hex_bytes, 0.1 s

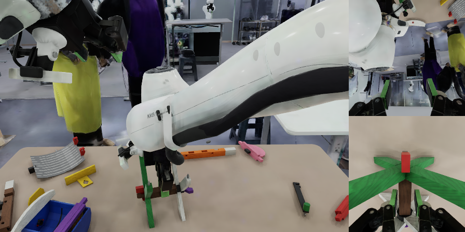R -40 499 564, -3 100 0, -24 -1 97, 32. L -137 106 482, 13 67 73, -99 1 17, 62. Camera 567, -1 44 90, 100 2 0

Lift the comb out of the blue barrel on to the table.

7FC7FD78F800800800A198008008008008008004C1
